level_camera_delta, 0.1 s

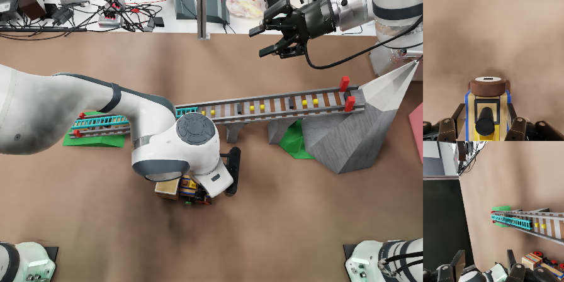R 124 433 483, -84 55 6, 53 83 -14, 58. L -1 744 224, 5 100 0, -14 1 -99, 56. Camera 847, 2 89 45, 100 -3 0

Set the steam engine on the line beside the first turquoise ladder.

R500500500500500500499 L503497498500500499501
